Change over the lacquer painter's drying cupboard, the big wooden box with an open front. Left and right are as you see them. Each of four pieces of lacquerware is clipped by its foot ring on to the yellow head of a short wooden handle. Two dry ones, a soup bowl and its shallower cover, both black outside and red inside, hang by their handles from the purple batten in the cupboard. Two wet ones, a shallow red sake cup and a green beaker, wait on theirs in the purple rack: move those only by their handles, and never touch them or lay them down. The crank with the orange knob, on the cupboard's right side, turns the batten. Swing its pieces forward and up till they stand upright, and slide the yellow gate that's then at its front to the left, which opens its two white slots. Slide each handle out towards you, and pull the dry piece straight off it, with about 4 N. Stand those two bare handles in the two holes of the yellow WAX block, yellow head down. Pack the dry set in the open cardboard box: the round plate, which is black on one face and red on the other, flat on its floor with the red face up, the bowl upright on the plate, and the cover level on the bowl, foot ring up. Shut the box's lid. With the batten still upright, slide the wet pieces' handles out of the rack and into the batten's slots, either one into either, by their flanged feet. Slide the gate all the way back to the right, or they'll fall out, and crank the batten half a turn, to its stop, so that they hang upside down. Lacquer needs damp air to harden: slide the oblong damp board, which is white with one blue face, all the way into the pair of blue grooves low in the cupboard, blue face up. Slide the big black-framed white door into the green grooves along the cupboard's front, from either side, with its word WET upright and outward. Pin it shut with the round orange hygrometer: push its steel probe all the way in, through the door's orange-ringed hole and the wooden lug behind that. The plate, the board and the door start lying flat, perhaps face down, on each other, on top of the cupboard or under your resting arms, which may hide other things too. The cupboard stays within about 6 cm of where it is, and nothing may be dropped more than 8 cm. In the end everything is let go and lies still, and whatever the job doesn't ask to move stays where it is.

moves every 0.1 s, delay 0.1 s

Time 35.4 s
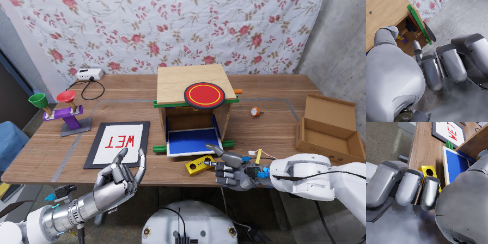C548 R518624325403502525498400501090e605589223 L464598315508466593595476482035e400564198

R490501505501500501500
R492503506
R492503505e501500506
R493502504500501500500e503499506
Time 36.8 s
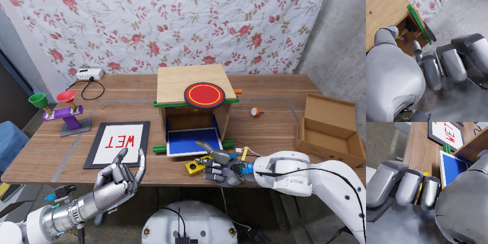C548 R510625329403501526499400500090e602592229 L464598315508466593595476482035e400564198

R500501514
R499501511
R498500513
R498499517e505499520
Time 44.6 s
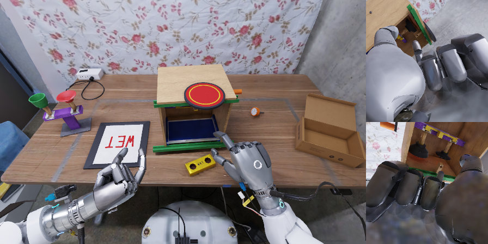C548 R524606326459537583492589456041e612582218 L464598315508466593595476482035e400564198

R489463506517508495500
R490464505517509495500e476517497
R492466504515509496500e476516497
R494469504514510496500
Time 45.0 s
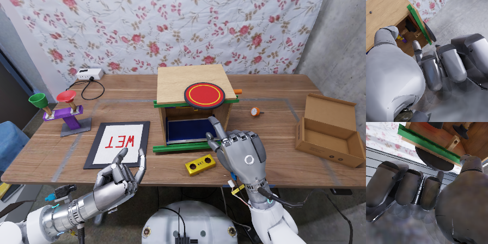C548 R518589329471514595496599484041e603589218 L464598315508466593595476482035e400564198

R496476502512509496500
R497482501509507497500
R499492501504504498500
R501497501
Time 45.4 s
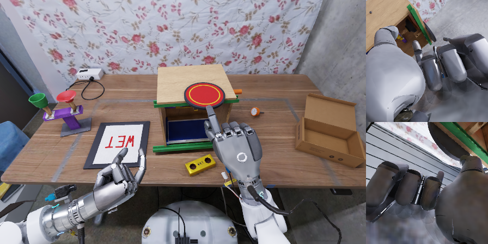C548 R516580329482500598500600500041e596593218 L464598315508466593595476482035e400564198

hold
hold
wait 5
R500501510
R500501517
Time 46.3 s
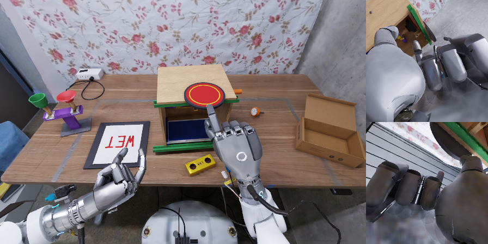C548 R517580330483500599500600500041e595594218 L464598315508466593595476482035e400564198

R500501520
R499500511
R499500509501500500491
R498500510500499501491
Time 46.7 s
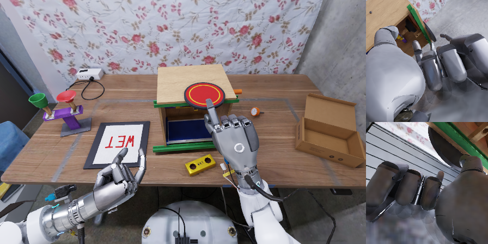C548 R517580335483500599501600500038e595595222 L464598315508466593595476482035e400564198

R498500510e501503513
R498499508e502502512
R498500506
R498500506500500500484
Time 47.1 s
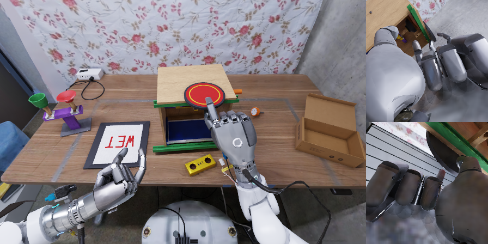C548 R516580339483500598500600500031e595596226 L464598315508466593595476482035e400564198

R498501507500500500484
R498500507
R498500504500500500488
R499500501500500500487
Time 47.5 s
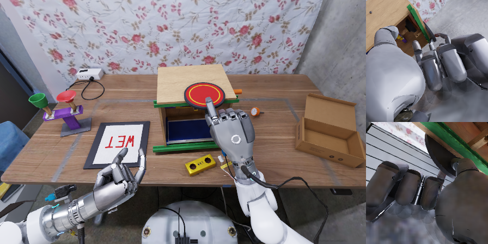C548 R516580341483500599500600500010e594597227 L464598315508466593595476482035e400565198

hold
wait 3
R499497500 L509500509497500497500
R499494500 L517501517495500493500
R499488499 L525499522494501492500
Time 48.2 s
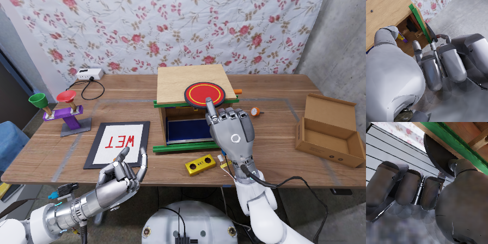C548 R516579341483500599500600500006e594597227 L466598318507468594595472484035e400566200

R500484498 L528500524493502493500
R500483497 L527499523494502493500
R503477497500500499498 L527500523496502497500
R506470497499501499498 L528503524496502501500
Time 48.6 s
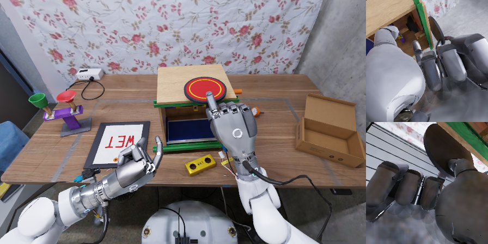C548 R516575341483500599500600500006e596596227 L474599326506476597592463485035e400571206

R508465497499502499498 L528502524496502502500
R512465500499502499498 L527502523498502505500
R517465503499503498498 L527504523499502508500
R519465504499503498498 L526504523500502508500
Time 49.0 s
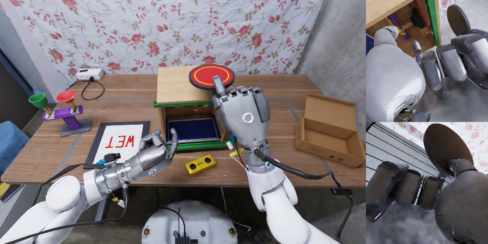C548 R520562341486504599503600497006e602592226 L486602337509482598593467485035e400578216

R512476501 L517501515500501505500
R516480503500503498498 L515502514501500506500
R523480507499505497498 L518506517502499510500
R528474508500505498498 L520506520503499511500e499506529
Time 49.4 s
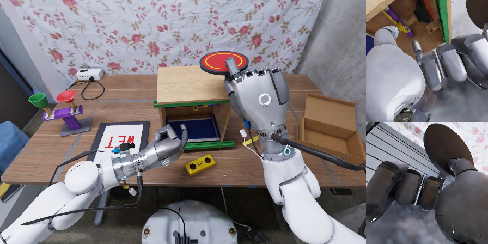C548 R527553343491506599505600494006e608588226 L493605344511483598596477485035e401581224

R519481505500503499498 L514501512503500506500e496500523
R520485505500505498498 L513502510503499506500
R527485508499507498498 L514506512504498509500
R533482509499507498498 L516504514504498510500e500502527
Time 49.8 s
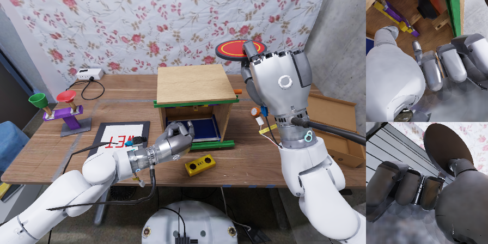C548 R536546346498508600507599492006e613583227 L498607350511481597599490486035e401583233

R521486505500504499498 L512501510503499506500e494495525
R522489505501506498498 L512501508504499507500
R529492508499508498498 L513505510504498509500
R535490509499509498498 L515504512505497509500e503502526
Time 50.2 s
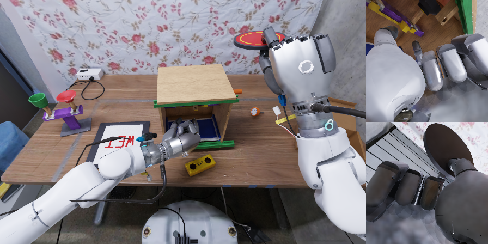C548 R546542349507509599509599490006e617578226 L502609354511477597599502489035e401584241

R523492504500506499498 L510500508504498505500e497495525
R524495504500507499498 L510501506504499506500
R530497506499509499498 L511503508504497508500
R537496507498511499498 L513501509505496508500e500493536
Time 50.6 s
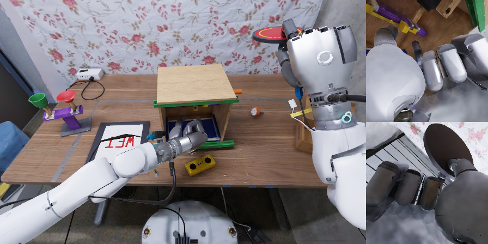C548 R557540352517510598509599488006e619576225 L506610358509472596599513494035e401584249

R525497504499507500498 L511499505504499505500e496489531
R524500503500508500498 L509501503503500505500
R531503504499511500498 L506503505503498505500
R537505505498513501498 L507501506504498505500e503494524
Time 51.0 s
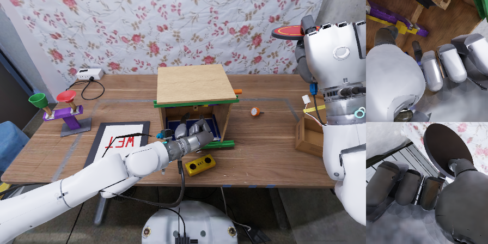C548 R567540354528512595509599486006e619575223 L509610361509469595598520498035e402582258

R523502502499508501498 L505500504503499503500e499491522
R523504502499508501498 L503501501
R530506502498512501498 L500502500
R533508502498513502498 L499502500
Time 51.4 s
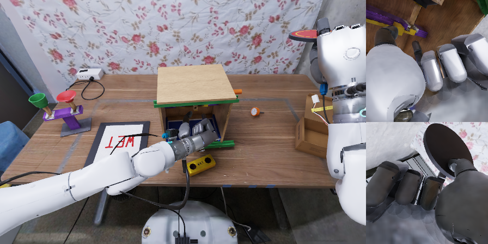C548 R578542355541514590505598482006e617577222 L511610362508465593597524501035e402580265

R531510501498513503498 L498501500e495488514
R533513501498514503498 L498501500e494485517
R527512501498512503498
R526513500498512504498
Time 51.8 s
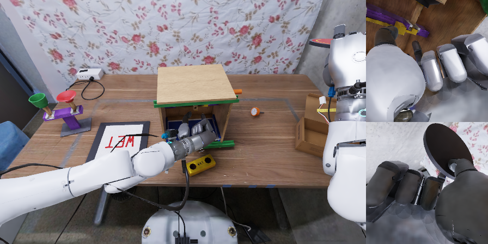C548 R593547356559519578498597478006e611583222 L511610362507465594597524501035e401577269

R529515499498514505498
R523513499499511504498 Le497489512
R522514499499511505498 Le497487514
R527518498498514506498
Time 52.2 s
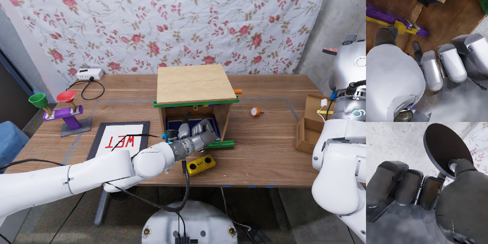C548 R604552355570525566488596476006e604590223 L511610362507466594597524501035e400575271

R521515499498511505498
R519515499498511505498
R523519497498514506498 Le499492509
R517516499498510505498 Le498490511
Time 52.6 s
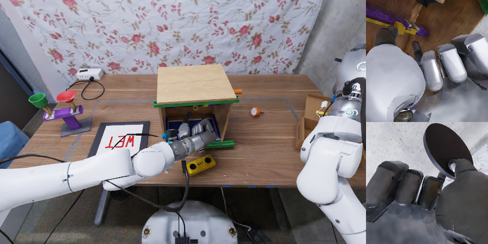C548 R613559354579532552477594477006e595596226 L511610362508466594597524501035e400573273

R517516500499510506498
R523520498499514508498
R517516499499510507498
R516515499499510507498
